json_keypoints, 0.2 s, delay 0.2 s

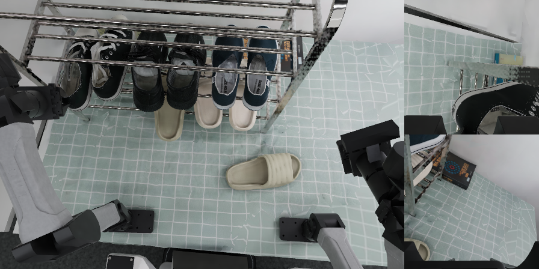R 204 -323 282, 81 -3 -59, 26 -88 40, 49. L 288 405 294, 44 25 -86, 88 6 47, 16. Camera 23 48 915, 30 1 -96, 5 -100 0
{"right": {"points": [106.5, -320.1, 352.5, 194.7, -293.0, 268.4, 212.8, -353.1, 296.1]}, "left": {"points": [235.4, 375.1, 397.2, 304.0, 406.3, 302.1, 272.6, 404.3, 285.5]}}

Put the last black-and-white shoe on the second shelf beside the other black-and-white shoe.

{"right": {"points": [106.8, -320.1, 352.4, 194.8, -292.8, 268.0, 213.1, -353.3, 295.9]}, "left": {"points": [270.3, 381.4, 389.3, 336.9, 422.9, 298.0, 319.6, 422.1, 287.3]}}
